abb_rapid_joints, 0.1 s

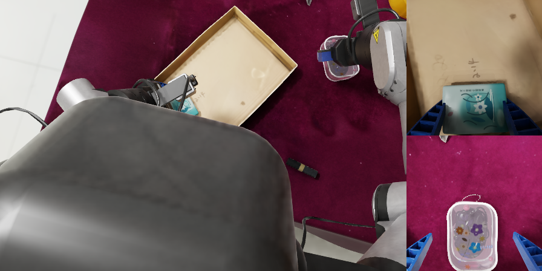R joints -40 -39 23 -69 131 -69 82, 496 -278 53, 31 12 -94, 37 -93 0, 102. L joints 3 22 -30 -117 -161 -63 -75, 295 52 25, 39 -41 -83, -73 -69 0, 65. Camera 90 -53 949, 16 4 -99, 25 -97 0
T_ROB_R: MoveAbsJ [-39.8,-39.3,22.5,-69.0,131.5,-69.4,82.4], vmax, fine, tool0;
T_ROB_R: g_MoveTo 101.7;
T_ROB_L: MoveAbsJ [3.3,22.1,-29.9,-117.4,-161.3,-63.3,-75.5], vmax, fine, tool0;
T_ROB_L: g_MoveTo 64.9;

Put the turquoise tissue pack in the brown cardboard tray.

T_ROB_L: g_MoveTo 58.4;
